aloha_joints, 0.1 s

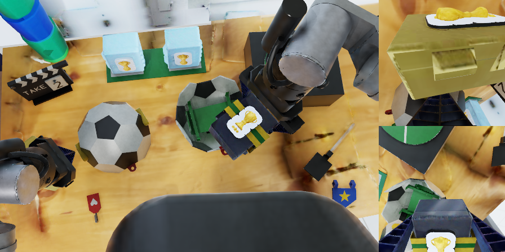R joints -64 -56 50 -103 -80 91 20, 354 -161 180, -1 5 -100, -79 -61 -2, 90. L joints 7 21 8 -123 31 87 -39, 300 289 56, 32 -9 -94, 78 59 21, 0. Camera 139 2 888, 26 -1 -97, -4 -100 0
[0.129, 0.372, 0.146, -2.147, 0.540, 1.512, -0.689, 0.00, -1.109, -0.971, 0.872, -1.795, -1.401, 1.586, 0.353, 0.87]

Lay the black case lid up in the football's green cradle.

[0.129, 0.372, 0.146, -2.147, 0.540, 1.512, -0.689, 0.00, -1.198, -0.823, 0.894, -1.630, -1.353, 1.611, 0.607, 0.48]
